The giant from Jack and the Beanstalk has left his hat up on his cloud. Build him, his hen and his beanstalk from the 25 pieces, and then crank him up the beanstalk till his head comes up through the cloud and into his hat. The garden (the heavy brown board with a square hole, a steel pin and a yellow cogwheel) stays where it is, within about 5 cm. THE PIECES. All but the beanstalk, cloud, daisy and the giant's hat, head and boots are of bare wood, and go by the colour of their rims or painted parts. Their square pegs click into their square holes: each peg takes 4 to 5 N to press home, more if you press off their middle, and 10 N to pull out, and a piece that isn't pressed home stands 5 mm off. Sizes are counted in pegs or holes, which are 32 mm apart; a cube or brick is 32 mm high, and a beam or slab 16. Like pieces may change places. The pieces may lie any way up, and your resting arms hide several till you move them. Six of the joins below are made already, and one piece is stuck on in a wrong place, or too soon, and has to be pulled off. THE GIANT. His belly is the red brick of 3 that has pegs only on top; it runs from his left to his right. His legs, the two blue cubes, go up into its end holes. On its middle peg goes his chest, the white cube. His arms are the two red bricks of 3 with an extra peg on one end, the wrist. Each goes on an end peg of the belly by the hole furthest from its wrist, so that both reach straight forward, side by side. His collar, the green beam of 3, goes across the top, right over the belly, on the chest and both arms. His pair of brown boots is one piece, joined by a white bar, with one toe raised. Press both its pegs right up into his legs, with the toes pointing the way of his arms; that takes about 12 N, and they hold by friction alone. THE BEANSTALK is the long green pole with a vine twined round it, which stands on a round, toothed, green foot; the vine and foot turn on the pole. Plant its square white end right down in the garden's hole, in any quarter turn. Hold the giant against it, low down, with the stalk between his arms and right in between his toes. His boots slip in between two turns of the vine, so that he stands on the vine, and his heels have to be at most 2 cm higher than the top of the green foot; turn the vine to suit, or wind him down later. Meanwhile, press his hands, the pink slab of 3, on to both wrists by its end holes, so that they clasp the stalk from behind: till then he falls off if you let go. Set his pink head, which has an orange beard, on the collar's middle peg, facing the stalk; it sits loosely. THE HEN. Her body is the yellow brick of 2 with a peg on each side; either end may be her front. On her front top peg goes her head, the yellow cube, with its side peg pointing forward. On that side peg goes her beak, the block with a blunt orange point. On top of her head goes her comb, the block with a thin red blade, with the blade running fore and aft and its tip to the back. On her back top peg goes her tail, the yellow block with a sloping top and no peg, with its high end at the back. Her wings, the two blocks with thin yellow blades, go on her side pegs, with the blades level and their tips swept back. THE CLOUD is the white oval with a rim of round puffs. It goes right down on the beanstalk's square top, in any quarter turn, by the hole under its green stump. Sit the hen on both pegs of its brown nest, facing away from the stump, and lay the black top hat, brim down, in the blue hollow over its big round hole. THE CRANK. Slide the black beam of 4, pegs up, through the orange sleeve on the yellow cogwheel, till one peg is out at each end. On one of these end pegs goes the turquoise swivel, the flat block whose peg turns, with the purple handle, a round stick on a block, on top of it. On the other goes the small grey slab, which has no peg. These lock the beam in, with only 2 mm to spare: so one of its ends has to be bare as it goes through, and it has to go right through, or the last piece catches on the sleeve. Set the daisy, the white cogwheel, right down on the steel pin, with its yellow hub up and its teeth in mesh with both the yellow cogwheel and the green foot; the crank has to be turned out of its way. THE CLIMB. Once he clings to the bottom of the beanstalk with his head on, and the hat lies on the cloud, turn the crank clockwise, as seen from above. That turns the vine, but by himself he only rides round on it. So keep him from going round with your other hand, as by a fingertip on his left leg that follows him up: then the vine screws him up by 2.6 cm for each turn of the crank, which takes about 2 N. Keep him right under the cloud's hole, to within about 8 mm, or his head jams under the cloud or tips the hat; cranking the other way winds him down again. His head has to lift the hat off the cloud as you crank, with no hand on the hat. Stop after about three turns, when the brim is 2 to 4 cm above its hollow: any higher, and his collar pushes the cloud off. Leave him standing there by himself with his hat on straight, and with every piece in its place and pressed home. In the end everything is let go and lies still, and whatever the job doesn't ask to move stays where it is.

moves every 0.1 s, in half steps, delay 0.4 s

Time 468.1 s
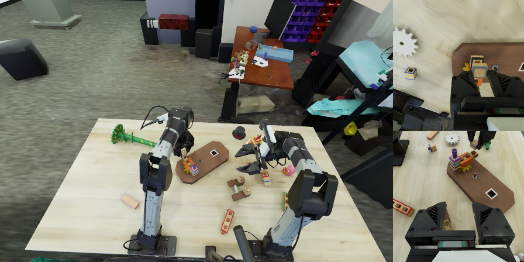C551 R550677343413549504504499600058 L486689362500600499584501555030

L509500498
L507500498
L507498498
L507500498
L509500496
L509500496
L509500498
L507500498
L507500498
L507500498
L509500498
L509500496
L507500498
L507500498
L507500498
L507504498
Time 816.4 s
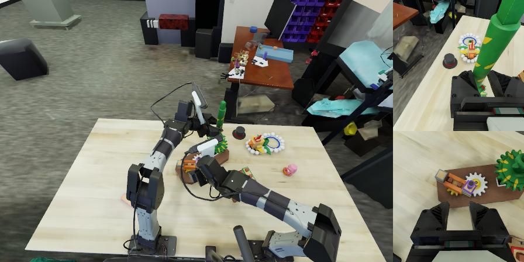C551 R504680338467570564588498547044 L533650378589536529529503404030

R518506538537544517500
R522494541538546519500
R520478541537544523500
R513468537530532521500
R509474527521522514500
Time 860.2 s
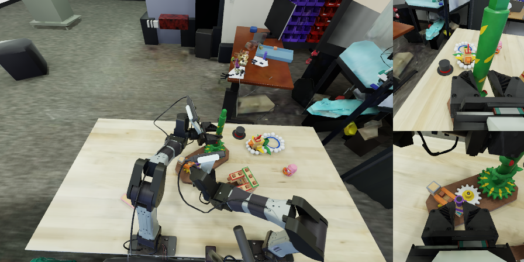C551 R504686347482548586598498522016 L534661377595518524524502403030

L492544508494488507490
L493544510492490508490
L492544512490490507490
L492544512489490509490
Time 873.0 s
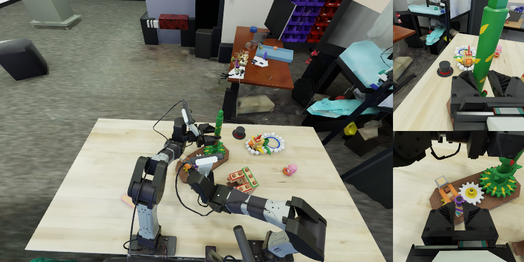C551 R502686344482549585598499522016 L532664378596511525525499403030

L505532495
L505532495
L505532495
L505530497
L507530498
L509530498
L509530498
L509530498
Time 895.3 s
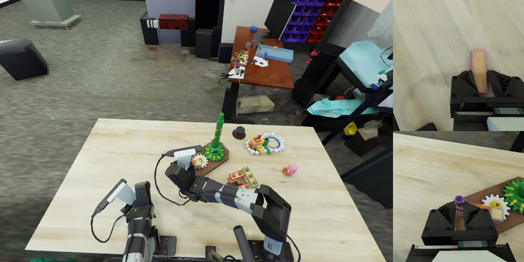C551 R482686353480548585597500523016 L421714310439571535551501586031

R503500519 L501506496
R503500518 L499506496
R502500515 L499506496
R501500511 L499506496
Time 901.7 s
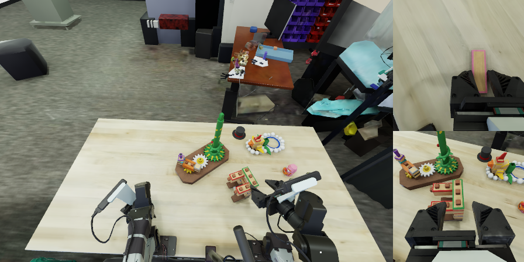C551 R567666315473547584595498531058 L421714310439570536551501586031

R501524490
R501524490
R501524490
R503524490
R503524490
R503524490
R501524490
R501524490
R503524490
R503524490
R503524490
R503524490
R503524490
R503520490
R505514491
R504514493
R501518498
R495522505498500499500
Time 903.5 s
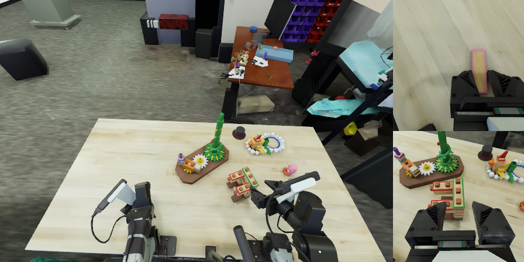C551 R567668315473548584595498532058 L421714310439570536551501586031

R501518525504504499500
R510508544511510499500
R517502544511512499500
R509502542510510501500
R502504538508508500500
R498506529506506502500
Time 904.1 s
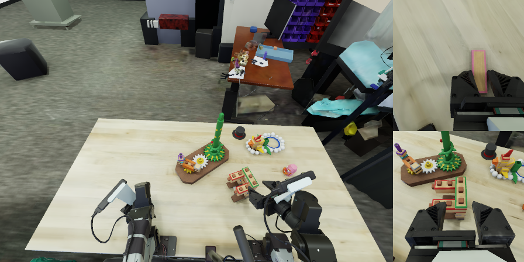C551 R565670316471548583594498534058 L421714310439570536551501586031

R500510523504506501500
R503512519501506502500
R500516516
R500518515
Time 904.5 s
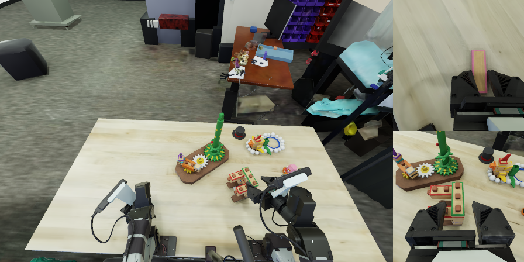C551 R565671321472547584594497533058 L421714310439570536551501586031

R501514511499504502500
R502512509
R502514509499504502500
R500516506498504501500
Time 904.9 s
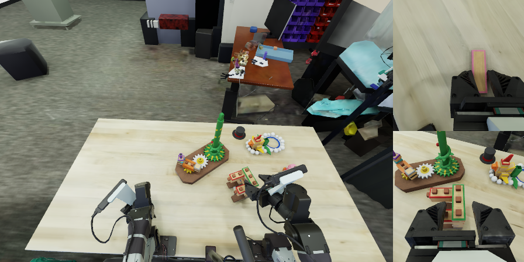C551 R564673323472547584594497533058 L421714310439570536551501586031

R503514505
R503510503
R506506502
R506504502
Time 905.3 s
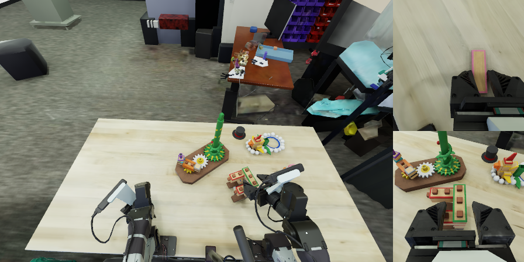C551 R563675324471548583594498534058 L421714310439570536551500586031

R506504502
R508504502
R508504502
R508504502
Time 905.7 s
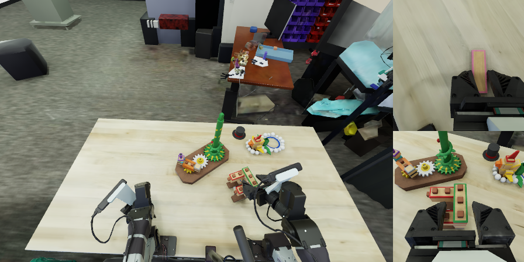C551 R562676325471550582594498534058 L421714310439570536551500586031

R506504502
R506504502
R508504502
R508504502
R508504502
R506504502
R506504502
R506502502
R506500502
R506500502
R506500502
R504500501
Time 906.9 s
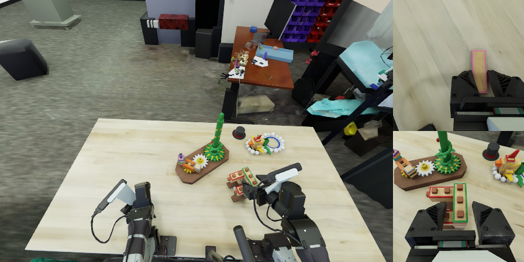C551 R563676325471550582594499534058 L421714310439570536551500586031

R504502501
R506500502
R504502499
R504502499
R504502499
R504502499
R504502499
R504502499
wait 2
R501498502502500501460
R501498502502500501460
R500500500502500501461
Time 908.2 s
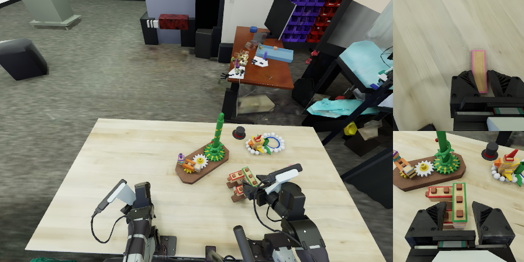C551 R563677325472549582594498533058 L421714310439570536551500586031

R498498499500498500470
R500500500500498500470
R499500502500500500470
hold
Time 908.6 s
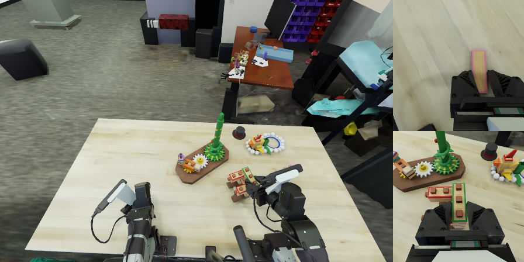C551 R563677325473549583595498532031 L421714310439570536551500586031

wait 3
R497458510512498501490 L500488500
R495416519524498505490 L500478500
R531408521515522500490 L527466508500506484490
R570400524505546495490 L552456515503510466490
R590388536501566496490 L579434551521514448490
R595388545500578500490 L592410588539512436490
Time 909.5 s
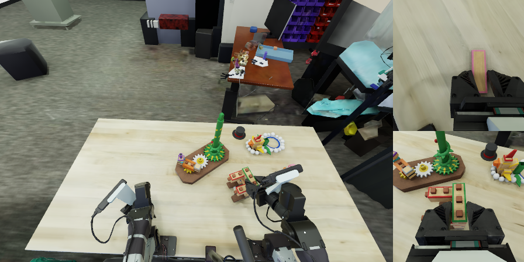C551 R563677325473549583595498532031 L421714310439570536551500586031

R582400556499586502490 L600394611550508427490
R574408562501590502490 L603384620551506421490
R563404565513592499490 L605380615546506417490
R560396567522594494490 L609372609545506415490
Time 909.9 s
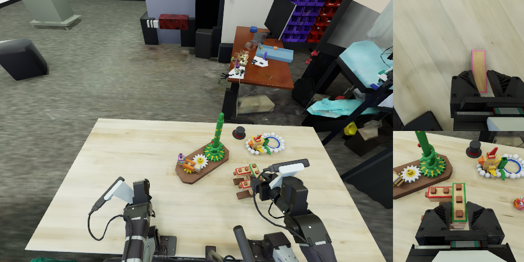C551 R571670327490554583599496514031 L429709311454580539554491583031

R531386569535584493490 L608356603545508415490
R504382574543576493490 L606344596542510416490
R471404575542556499490 L591324598546512424490
R451426571538542504490 L580312601549514431490
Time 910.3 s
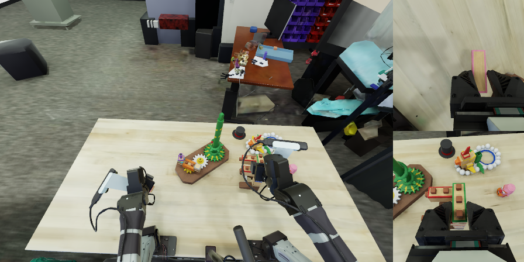C551 R575664338520563575598492480031 L444696326487583554545456578031

R461454551530530504490 L570312613555520445490
R471470536523522500490 L562310627560524455490
R494472521518518497490 L566332641564534464490
R506466516516516494490 L575346648567542469490
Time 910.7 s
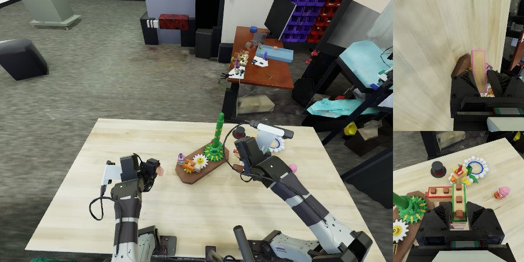C551 R568656351541555573589493455031 L458678338521573566523431569031

R518454511518514495490 L592364646570552474490
R523448508518514495490 L600370638573556477490
R523446506517512492490 L607380623574560479490
R523446506517512492490 L610386610576562480490
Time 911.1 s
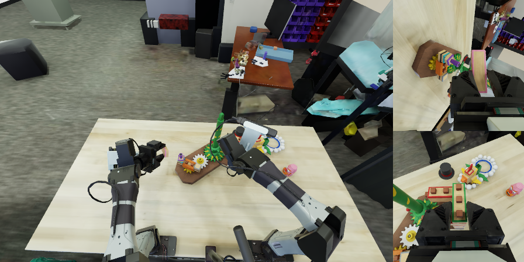C551 R559660356543554572587497450031 L466662354543553573509417555031

R523446506517512492490 L616406589576564482490
R523446506517512492490 L620422569574566481490
R523446506515512492490 L619450544571568485490
R523448506515510492490 L617468529568568486490
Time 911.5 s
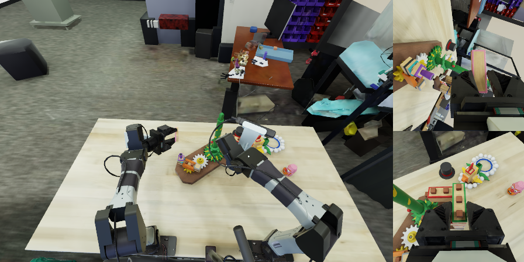C551 R558660357543554572586498449031 L480658373567533566506408539031

R523448506515510492490 L607498518560558488490
R524450505515510492490 L600522513548552491490
R523452506515510492490 L576520509540538492490
R521454506513510491490 L557510512533526495490
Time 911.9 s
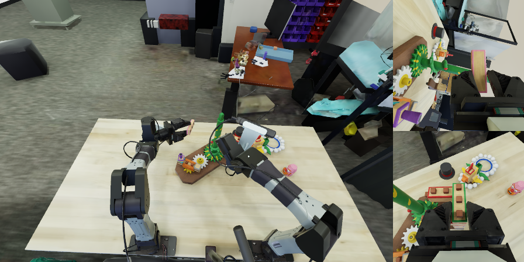C551 R558660357544554572586498449031 L497660385587514547504402521031

R521454506513510491490 L533482507532514497490
R522454504513510491490 L521460508532508497490
R522452504513510491490 L512454508532504497490
R522452504515510492490 L512456508530504498490
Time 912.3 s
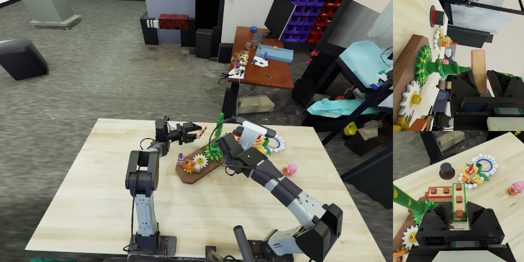C551 R558660357544554572586499449031 L511672387596505526502401514031

R522452504515510492490 L512462508525504499490
R523452506515510492490 L512466508523504498490
R523452506515510492490 L512466508523504498490
R523452506515510492490 L512466508523504498490
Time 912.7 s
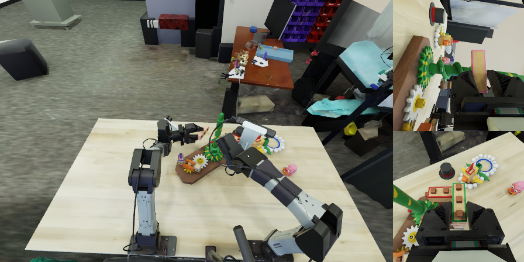C551 R558660357544554572586498449031 L512673387597503524501401511031

R523452506515510492490 L512466508523502498490
R523452506515510492490 L512466510523502498490
R521454506513510491490 L512468510523502498490
R520462503510508493490 L512468510523502498490
R516476500506506493490 L512468510525502499490
R515490498502504494490 L512468510523502498490
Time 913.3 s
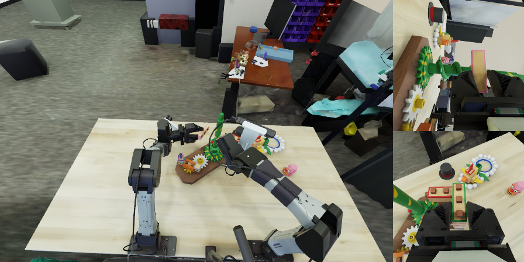C551 R559659357544553572586498449031 L512673387597503523501401510031

R513494497502504494490 L512468510523502498490
R513494497502504494490 L512468510523502498490
R513494497502504494490 L512468510523502498490
R513494497502504494490 L512470510523502498490
